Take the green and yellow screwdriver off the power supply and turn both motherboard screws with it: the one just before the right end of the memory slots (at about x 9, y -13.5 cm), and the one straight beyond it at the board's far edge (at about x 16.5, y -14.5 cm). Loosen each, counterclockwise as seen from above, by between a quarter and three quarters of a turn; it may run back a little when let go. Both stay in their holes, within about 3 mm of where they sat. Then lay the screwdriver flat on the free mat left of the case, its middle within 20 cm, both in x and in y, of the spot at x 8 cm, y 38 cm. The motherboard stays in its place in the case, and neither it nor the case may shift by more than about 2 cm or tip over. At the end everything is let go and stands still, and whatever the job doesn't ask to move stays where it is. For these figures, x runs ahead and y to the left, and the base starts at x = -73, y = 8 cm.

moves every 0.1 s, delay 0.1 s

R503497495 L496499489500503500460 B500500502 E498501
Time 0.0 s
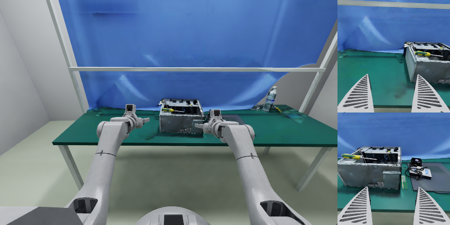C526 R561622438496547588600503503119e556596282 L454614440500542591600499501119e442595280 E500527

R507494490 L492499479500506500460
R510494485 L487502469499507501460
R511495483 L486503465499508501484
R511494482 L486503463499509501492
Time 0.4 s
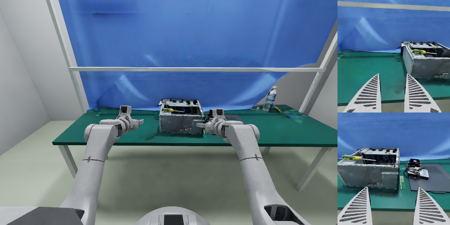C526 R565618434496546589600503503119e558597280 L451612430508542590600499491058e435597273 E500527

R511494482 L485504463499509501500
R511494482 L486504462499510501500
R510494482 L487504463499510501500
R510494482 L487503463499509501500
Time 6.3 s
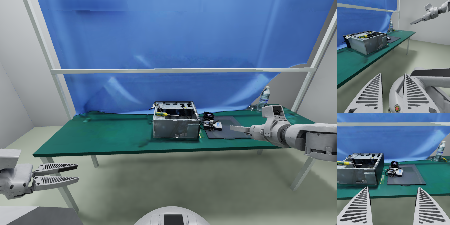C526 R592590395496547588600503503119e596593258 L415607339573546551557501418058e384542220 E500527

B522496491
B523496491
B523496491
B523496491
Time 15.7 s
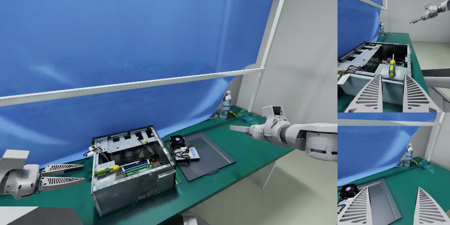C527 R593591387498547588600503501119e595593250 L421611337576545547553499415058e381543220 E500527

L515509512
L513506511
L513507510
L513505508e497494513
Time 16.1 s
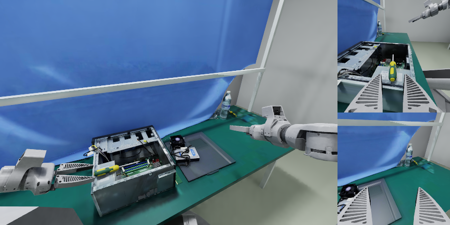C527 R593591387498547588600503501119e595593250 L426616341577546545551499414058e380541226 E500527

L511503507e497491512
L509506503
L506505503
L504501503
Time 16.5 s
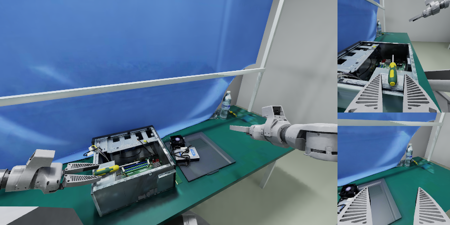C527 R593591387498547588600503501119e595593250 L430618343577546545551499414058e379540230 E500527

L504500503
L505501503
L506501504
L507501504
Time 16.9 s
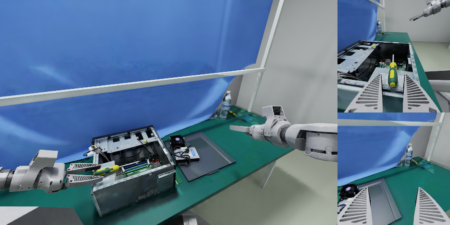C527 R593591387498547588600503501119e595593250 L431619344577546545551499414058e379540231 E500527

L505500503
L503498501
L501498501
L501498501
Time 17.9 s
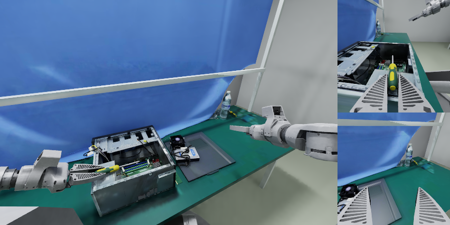C527 R593591387498547588600503501119e595593250 L433620345577545545550500413026e379540232 E500527

L499500500500500500475
L500500500500500500475
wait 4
L501488500501501505490
L502476501502501510490
L506471498502503514490
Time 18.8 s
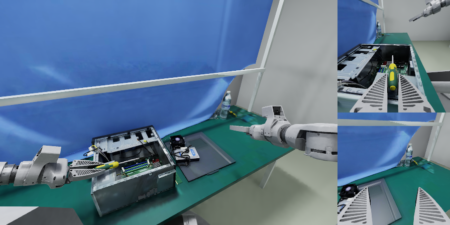C527 R593591387498547588600503501119e595593250 L432612347574548547550507413026e379537230 E500527

L508470496501504517490
L508473498503505518490
L508479499504505518490
L507483502506506517490
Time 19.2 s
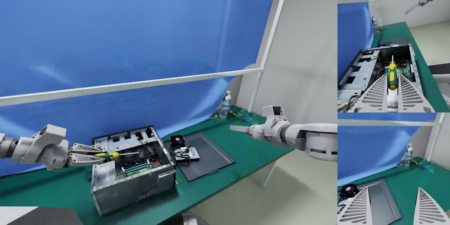C527 R593591387498547588600503501119e595593250 L434599348564562546541523412026e378529225 E500527

L508485503506507517490
L508488505507507517490
L508490505507508516490
L508492506507509516490
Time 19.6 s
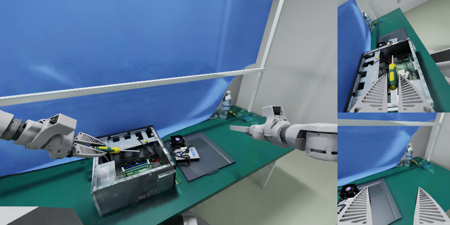C527 R593591387498547588600503501119e595593250 L437593351553571547524540412026e378525226 E500527

L508494506508509516490
L509496506508510516490e499498509
L508497507508510515490
L508495509508511515490
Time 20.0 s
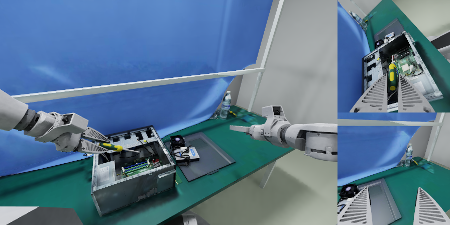C527 R593591387498547588600503501119e595593250 L439592354542577548503552415026e378523230 E500527

L510497508508512515490
L511499508508512514490
L511500507508512514490
L511501507507513514490
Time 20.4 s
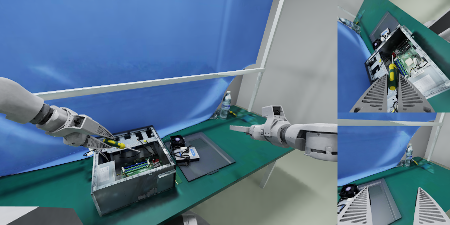C527 R593591387498547588600503501119e595593250 L442591357534579551479559422026e378520235 E500527

L512502506507514514490
L511503507506514514490
L511503507506514513490
L511503507506514513490e502496516
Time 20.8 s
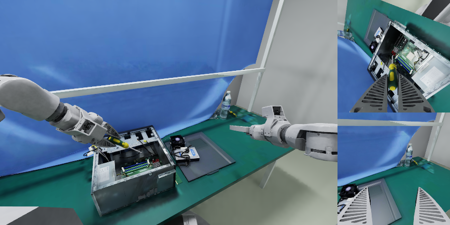C527 R593591387498547588600503501119e595593250 L447591360529580552454559434026e378517241 E500527

L511503507506514513490e503496516
L510495511507514513490
L511498510506515513490
L510490514508515513490
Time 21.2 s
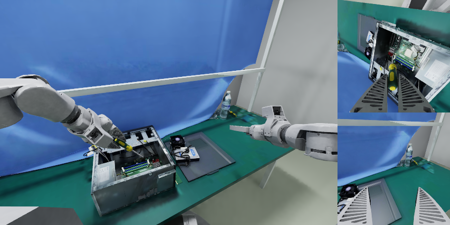C527 R593591387498547588600503501119e595593250 L451598360525583549433552447026e379517248 E500527

L512480520510517513490
L513477522511518514490
L513476522511519515490
L514475522511520515490e500519532
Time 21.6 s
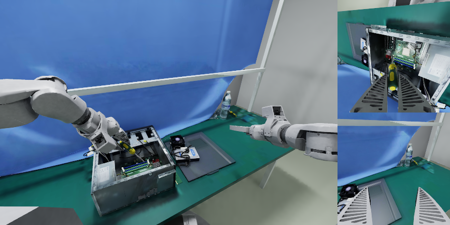C527 R593591387498547588600503501119e595593250 L455599362523584549418544463026e380521257 E500527

L516474523510521515490e501530536
L521473522509522514490e505528539
L520473522509520512490
L516479518507517510490
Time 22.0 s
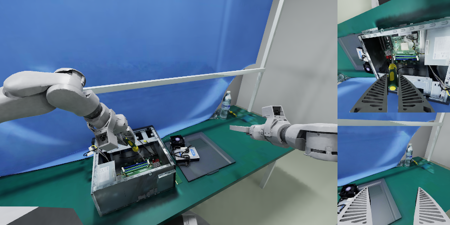C527 R593591387498547588600503501119e595593250 L460595367520584550404528491026e381528269 E500527

L515488513504517510490
L514490512504517510490e509487529
L512487514504517511490
L511485514504516510490
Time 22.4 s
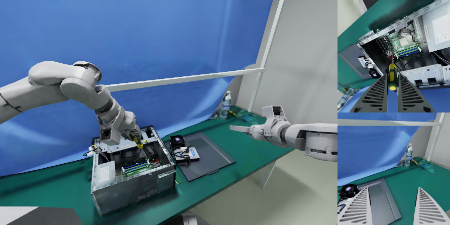C527 R593591387498547588600503501119e595593250 L466595369519587546402514514026e385528281 E500527

L513486513504517510490
L513490511502517510490
L512490512502517509490
L512489513502518508490
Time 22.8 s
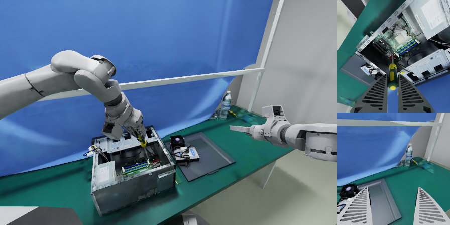C527 R593591387498547588600503501119e595593250 L471592373518588543407501537026e391522292 E500527

L513496509501518509490e518481524
L513499508500518509490e519479523
L512493511501518508490
L511498509500519507490
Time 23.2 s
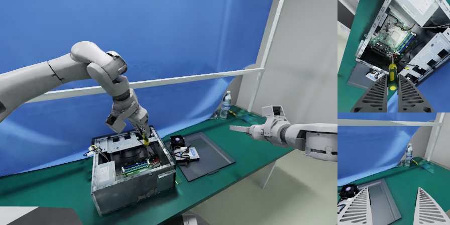C527 R593591387498547588600503501119e595593250 L475593375518591538420491559026e398514301 E500527

L511505506499519507490
L507501508500519506490
L507500510501520506490e517455504
L505509508500522506490e514472504
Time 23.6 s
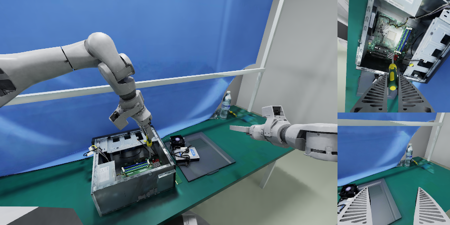C527 R593591387498547588600503501119e595593250 L478598376518593531436487576026e403504305 E500527

L506514507499524505490e512482505
L505519504499522504490
L504520501499519503490
L503517499499515502490e507486501
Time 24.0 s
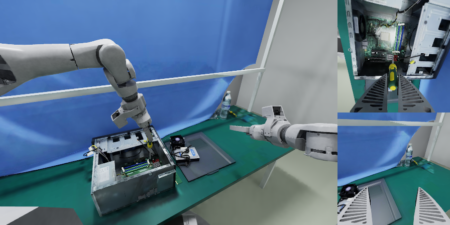C527 R593591387498547588600503501119e595593250 L478605378520595525458485589026e406498306 E500527

L504509501500510500490e506485500
L505498508502506500490
L502500506502504500490
L501504503501504500490
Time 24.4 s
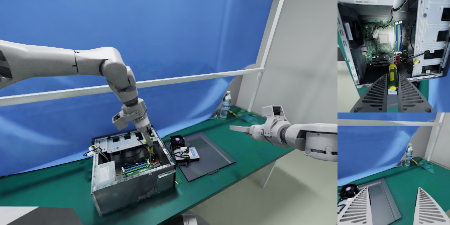C527 R593591387498547588600503501119e595593250 L479609378521595523467485593026e408496306 E500527

L501506502500504500490
L501505502500504500490e504494500
L501505503501505500490e503494500
L502499504501503500490
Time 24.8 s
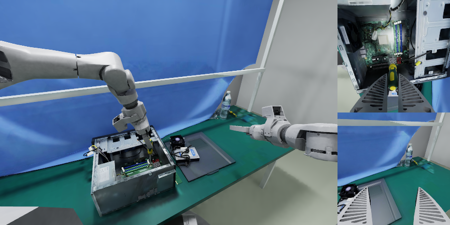C527 R593591387498547588600503501119e595593250 L478612378522595521472486595026e409495307 E500527

L502499503
hold
hold
hold
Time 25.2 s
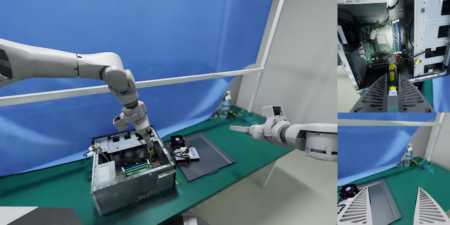C527 R593591387498547588600503501119e595593250 L479612379522595521473485595026e410495307 E500527

hold
L499504503
L499507505
L499507504
L500506503
L500506504
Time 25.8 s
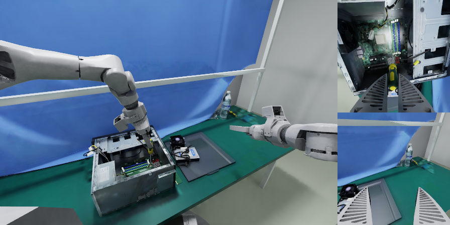C527 R593591387498547588600503501119e595593250 L478614380522595521473485595026e410495308 E500527

L500506504500501500490
L500507502
L500507501
L500507500
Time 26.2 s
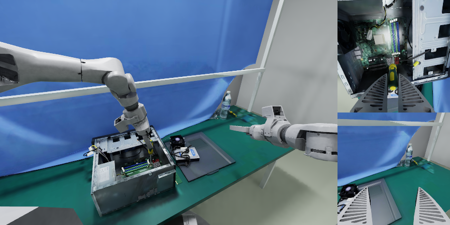C527 R593591387498547588600503501119e595593250 L478616381522595520473486595026e411496309 E500527

L500505501
L500503501
hold
hold
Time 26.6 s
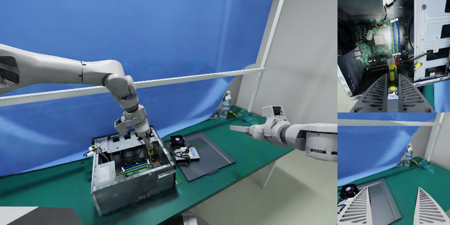C527 R593591387498547588600503501119e595593250 L478618382522595521474485595026e411497309 E500527

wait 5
L500501500
L500502500
L500502499
L500502499
L499503499
L499503498
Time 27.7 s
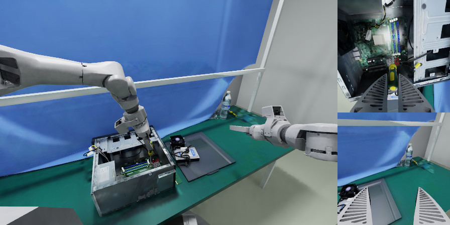C527 R593591387498547588600503501119e595593250 L478619382522595521474485595026e411498309 E500527

L499503499
L500502499
hold
hold
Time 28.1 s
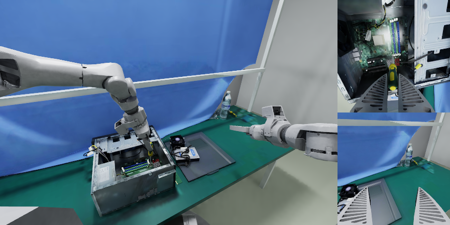C527 R593591387497547588600503501119e595593250 L478619382522595521474485595026e411498309 E500527

hold
L500500500500498500490
L500500501500496500490
L500501500501493499490
L500501500501490499490
L498501499500488499490
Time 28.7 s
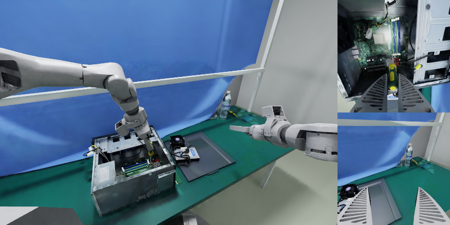C527 R593591387497547588600503501119e595593250 L478619382522595524465485592026e410500309 E500527

L498501499500487499490
L498501499500486499490
L498501499500486499490
L498502499500486499490e501498500
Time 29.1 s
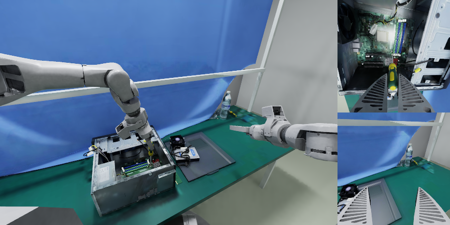C527 R593591387497547588600503501119e595593250 L478619383519594528448485584026e409502309 E500527

L498502498501486499490e502495500
L498499499501487498490
L498500499500487498490
L498500500500486499490
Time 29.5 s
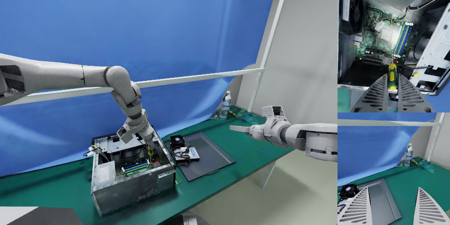C527 R593591387497547588600503501119e595593250 L478619383515593533432486572026e410503310 E500527

L499501500501486499490
L500501500501487498490
L500500500501487498490
L499500499500486498490
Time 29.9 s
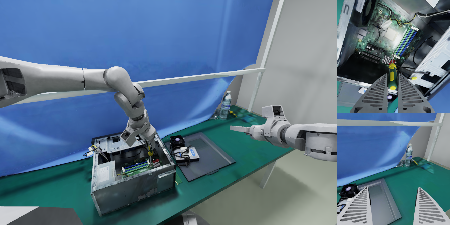C527 R593591387497547588600503501119e595593250 L477619383511593536419487557026e410504310 E500527

L499500499500486499490
L500501499501487499490
L500501499501487499490
L500501499501487498490
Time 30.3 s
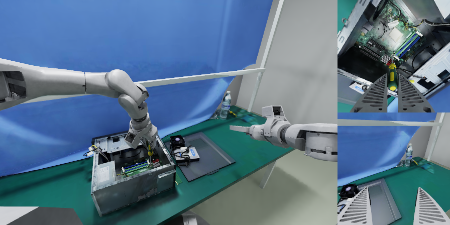C527 R593591387497547588600503501119e595593250 L477619383506592539410488543026e410505310 E500527

L500500499500487498490
L500501498500486498490
L500501498500486498490
L500501498501486498490e506495503
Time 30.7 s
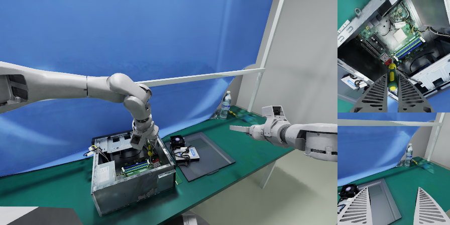C527 R593591387497547588600503501119e595593250 L477619383500591540403490522026e411506311 E500527

L500501498501487499490e508492504
L501500498500487499490
L501500497500487498490
L501501497500486498490
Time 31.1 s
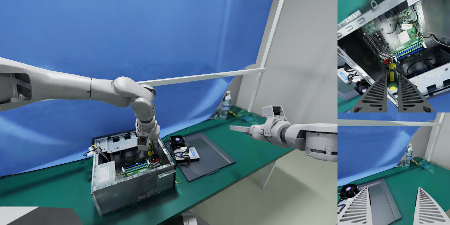C527 R593590387497546588600503501119e595593250 L476619384494591542400492503026e413504312 E500527

L501501497500486498490e513489505
L501501497500487498490e516485506
L501499498500487498490
L502500497500487498490
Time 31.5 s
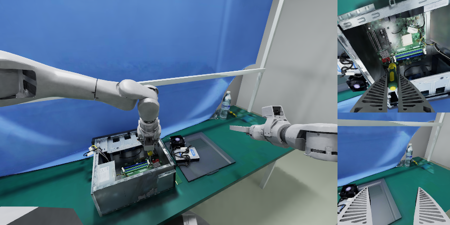C527 R593590387498546589600503501119e595593250 L476619384489591541401495486026e417502314 E500527

L502500497500487498490
L502500497500487498490e518488506
L502501497500486498490e522484506
L502499499500486498490
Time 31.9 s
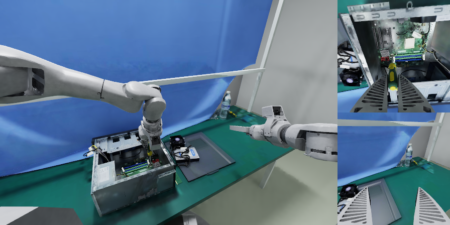C527 R593590387497546589600503501119e595593250 L475619383483590539406498465026e422501316 E500527

L502500499500487498490
L502500498500487498490
L502500498500486498490e522489504
L502501498500486498490e525486504
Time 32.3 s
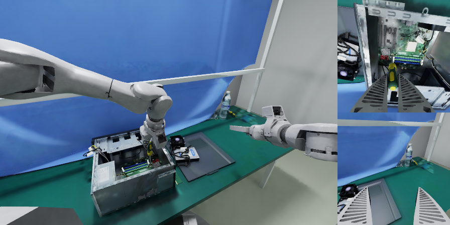C527 R593590387497546589600503501119e595593250 L475619383478591536415501447026e428499318 E500527

L503499499501487499490
L503500499500487498490
L502501499500487498490
L502501498500486498490e521492502
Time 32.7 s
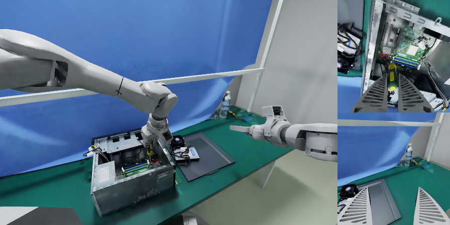C527 R593590387497546589600503501119e595593250 L475619383474591532426503432026e435497319 E500527

L502501498500486498490e524488501
L503500499501487498490
L503500499501487498490
L502501499500487498490
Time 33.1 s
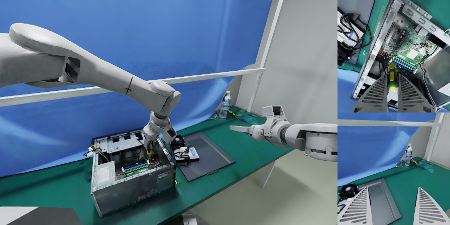C527 R593590387497546589600503501119e595593250 L475619383470591528439505421026e441495319 E500527

L502501499500487498490e520495500
L502501499501486498490e523492499
L503500499501487498490
L503500499501487498490
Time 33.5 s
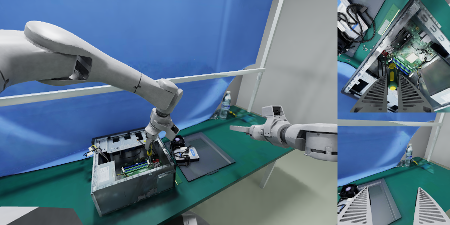C527 R593590387498546589600503501119e595593250 L474619382467592523458507410026e448495320 E500527

L502501499501487498490
L502501500500486498490e519498499
L502501500500486498490e521496498
L503500500501487498490
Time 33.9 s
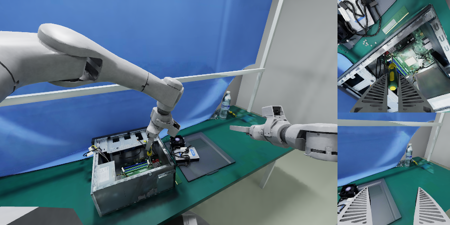C527 R593590387497546589600503501119e595593250 L474619382466592517477509403026e453496320 E500527

L503500499501487498490
L503501500501489498490
L502501500500491499490e515498498
L502501500500495499490e512496498
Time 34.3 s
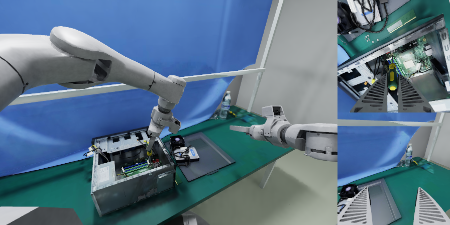C527 R593590387497546589600503501119e595593250 L474619382465593512493511401026e458496320 E500527

L503500500
L504500500
L503501500
L503501499
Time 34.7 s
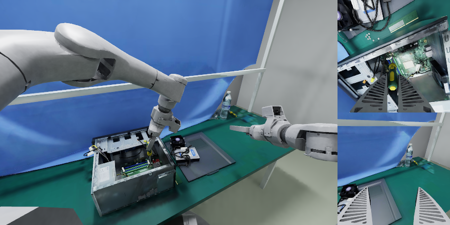C527 R593590387497546589600503501119e595593250 L474619382465593512494511401026e460496319 E500527

L502501499
L502501499
L502501499
L502501499
L502501499
L502501499
L502501499
L502501499
L502499499
L502497499
L503494498
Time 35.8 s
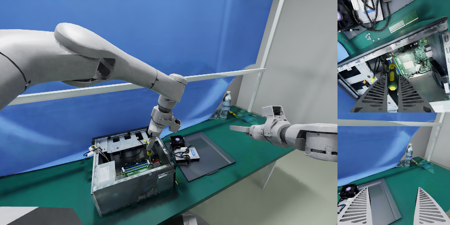C527 R593590387498546589600503501119e595593250 L474618382465593512494511401026e460495319 E500527

L502491498e507488495
L502489498499506501490e506482493
L505485502501512502490
L505484500500517503490
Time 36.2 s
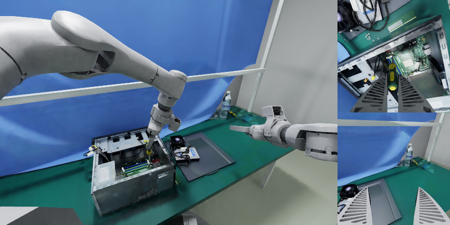C527 R593590387497546589600503501119e595593250 L475615381465592514487510401026e461490317 E500527

L503483501500519504490
L504482501500520505490
L504483500500520505490
L504484500500520504490
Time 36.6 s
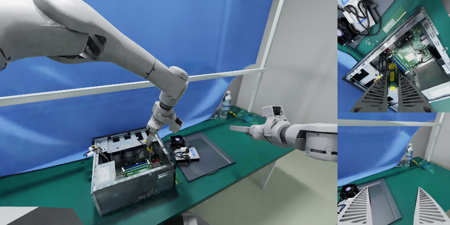C527 R593590387497546589600503501119e595593250 L476609382464590524460508409026e459482314 E500527

L504485501500520504490
L505486502500520504490e498478488
L506487502500520504490e499479487
L507487503501521504490
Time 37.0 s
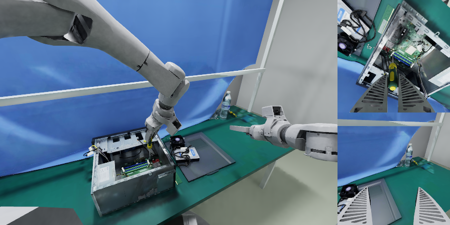C527 R593590387497546589600503501119e595593250 L477604382466588534437505423026e457475310 E500527

L506488502501521504490
L505490501500520505490
L505490502500520505490
L506491502500520505490
